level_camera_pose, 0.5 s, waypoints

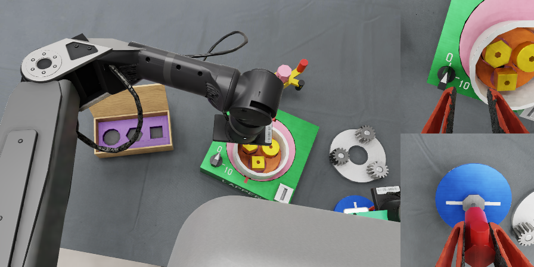R 351 664 39, 0 100 4, -8 -4 100, 22. L 78 640 194, 1 100 4, 100 0 -9, 28. Camera 787, 0 95 32, 100 0 0
R588666260500600504492496600022 L519660298501600504600500491028

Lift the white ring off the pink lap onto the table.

R590677257500600501495499600011 L522663299500600501600500493028
